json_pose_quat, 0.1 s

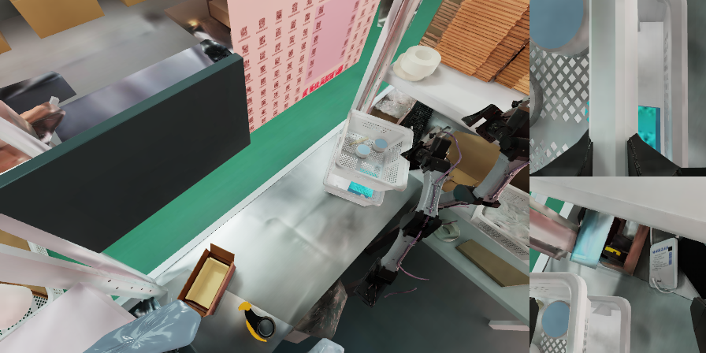R 130 -394 498, 52 -77 -38, -83 -35 -43, 87. L 258 -262 290, 55 -60 -58, -83 -32 -45, 12. Camera 255 707 1260, 36 -36 -86, -71 -70 -1
{"right": {"position": [0.130, -0.394, 0.498], "rotation": [0.135, 0.620, -0.552, 0.541], "gripper": 0.087}, "left": {"position": [0.258, -0.262, 0.290], "rotation": [0.056, 0.676, -0.578, 0.453], "gripper": 0.012}}

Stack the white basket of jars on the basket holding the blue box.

{"right": {"rotation": [0.136, 0.619, -0.551, 0.542]}, "left": {"position": [0.257, -0.261, 0.288], "rotation": [0.057, 0.675, -0.581, 0.451], "gripper": 0.000}}
